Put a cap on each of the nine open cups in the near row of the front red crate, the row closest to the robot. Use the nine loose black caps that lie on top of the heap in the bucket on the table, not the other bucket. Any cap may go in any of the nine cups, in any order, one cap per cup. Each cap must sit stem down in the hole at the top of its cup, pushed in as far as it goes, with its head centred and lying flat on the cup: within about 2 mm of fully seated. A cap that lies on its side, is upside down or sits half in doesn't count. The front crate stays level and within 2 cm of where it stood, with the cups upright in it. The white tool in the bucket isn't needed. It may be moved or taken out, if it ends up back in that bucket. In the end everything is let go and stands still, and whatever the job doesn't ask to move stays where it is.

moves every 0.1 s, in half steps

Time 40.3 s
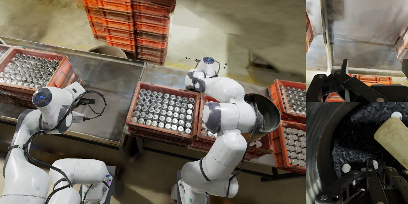C561 R585764431503600507544505410013e578645322 L408700369504589545400501507088e411654220

R497496505
R496496503
hold
hold
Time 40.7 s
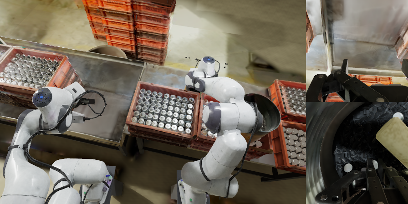C561 R585764432503600508544506410013e578645322 L408700369504589545400501507088e411654220

hold
hold
R500504498
R500506498
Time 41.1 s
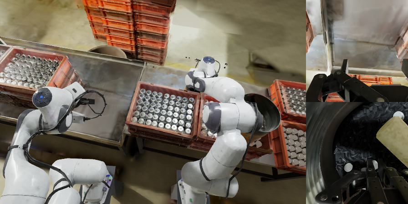C561 R585764432502600507544506410013e578645322 L408700369504589545400501507088e411654220

R500504498498500500520
R500504500498500498520
R500502500500500498520
R500500500500500498511
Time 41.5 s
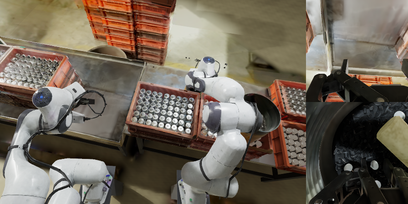C561 R585765432502600507544506410033e578645322 L408700369504589545400501507088e411654220

hold
hold
hold
hold
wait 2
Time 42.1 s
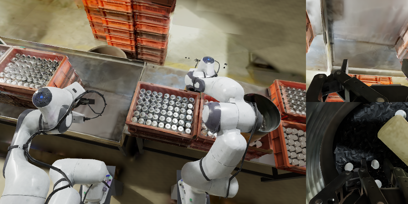C561 R584765432502600507544506410033e578645322 L408700369504589545400501507088e411654220

R504500497
R506490497498504500500
R506480497
R506478499496520503500
